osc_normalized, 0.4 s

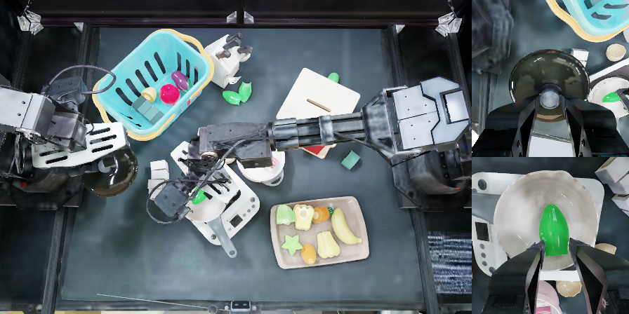R -56 85 83, -15 15 -98, 67 74 1, 24. L -34 263 198, 0 0 -100, 26 -97 0, 23. Camera -187 16 799, 27 -1 -96, 0 -100 1

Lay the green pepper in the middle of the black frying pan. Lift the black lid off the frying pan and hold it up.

[-0.002, 0.004, 0.000, -0.002, 0.005, -0.002, -0.17, 0.000, 0.000, 0.000, 0.000, 0.000, 0.000, 0.70]
